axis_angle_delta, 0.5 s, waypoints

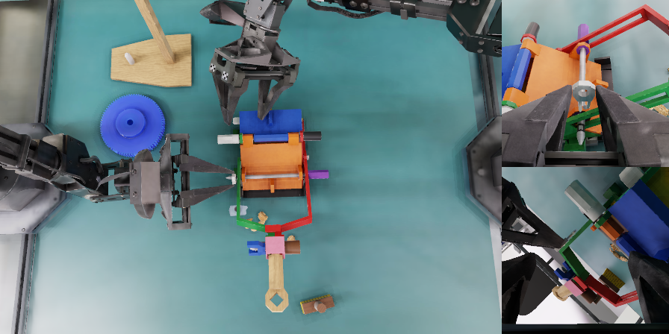R 88 34 117, -71 30 -63, 29 -70 -66, 70. L -17 65 94, 7 -97 -24, -98 -2 -19, 16. Camera -156 -7 792, 22 4 -97, 0 -100 -5

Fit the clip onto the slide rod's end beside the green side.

right position: 0.0 0.0 0.0; rotation: -0.95 0.31 -0.03 0.1; gripper: 7.0
left position: 0.7 0.2 -0.7; rotation: 0.16 0.99 0.03 8.7; gripper: 0.0
